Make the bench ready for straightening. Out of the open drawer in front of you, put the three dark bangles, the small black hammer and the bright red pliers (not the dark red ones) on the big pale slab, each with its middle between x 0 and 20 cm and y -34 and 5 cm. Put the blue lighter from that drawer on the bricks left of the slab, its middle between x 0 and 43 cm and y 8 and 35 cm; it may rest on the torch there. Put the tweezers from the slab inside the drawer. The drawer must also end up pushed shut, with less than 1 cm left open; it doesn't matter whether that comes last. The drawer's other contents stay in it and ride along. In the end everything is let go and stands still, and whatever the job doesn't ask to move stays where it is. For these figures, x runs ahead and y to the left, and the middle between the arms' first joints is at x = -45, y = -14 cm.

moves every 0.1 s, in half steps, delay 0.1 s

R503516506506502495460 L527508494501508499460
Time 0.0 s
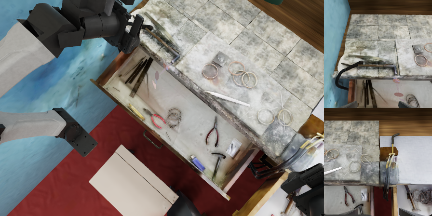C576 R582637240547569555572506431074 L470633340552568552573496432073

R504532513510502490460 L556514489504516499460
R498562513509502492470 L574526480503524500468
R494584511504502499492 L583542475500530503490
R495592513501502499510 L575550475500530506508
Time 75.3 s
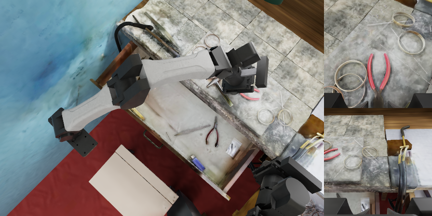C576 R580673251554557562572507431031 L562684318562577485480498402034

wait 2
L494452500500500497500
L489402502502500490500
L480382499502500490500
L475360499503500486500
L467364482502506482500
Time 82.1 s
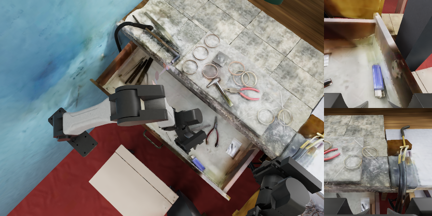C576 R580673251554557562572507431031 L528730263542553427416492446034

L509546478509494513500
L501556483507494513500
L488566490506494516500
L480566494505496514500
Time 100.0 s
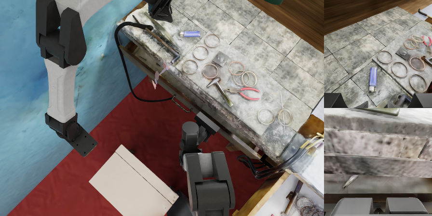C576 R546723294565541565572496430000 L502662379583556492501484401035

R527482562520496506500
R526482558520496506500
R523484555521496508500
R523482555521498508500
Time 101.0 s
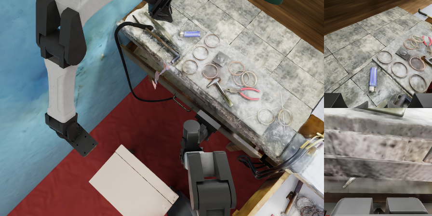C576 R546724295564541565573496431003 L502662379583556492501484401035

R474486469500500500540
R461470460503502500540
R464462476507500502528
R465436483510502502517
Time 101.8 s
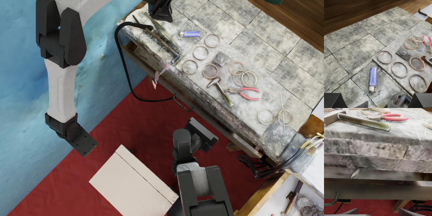C576 R537711286563540566573497432074 L502662379583556492501484401035

R499492484
R503504486
R502504490
hold
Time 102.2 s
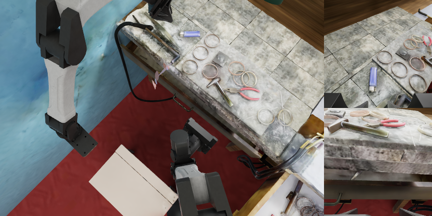C576 R537710284564541564572495431074 L502662379583556492501484401035

R500496503
R498494504
R498494504
R500494503
R500496503
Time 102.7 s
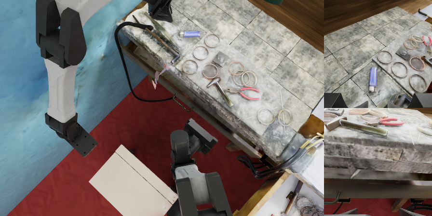C576 R537710283565541564572495431074 L502662379583556492501484401035

hold
hold
hold
hold
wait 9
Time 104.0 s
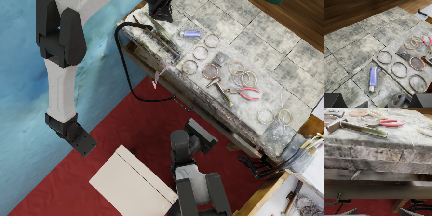C576 R537710284564541565572496431074 L502662379583556492501484401035

done
